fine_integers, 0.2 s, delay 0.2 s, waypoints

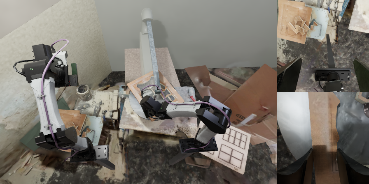R 228 -46 21, 57 25 -79, 41 -91 0, 38. L 272 351 316, 48 -2 -87, -2 -100 1, 87. Camera -172 40 993, 48 -3 -87, -7 -100 -1
22842,-4649,2063,-27860,-5987,-9658,3839,27217,35134,31605,30265,-228,7831,8700

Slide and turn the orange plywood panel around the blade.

24870,-3753,2947,-28902,-2771,-10638,2514,27208,35128,31608,30262,-226,7828,8700
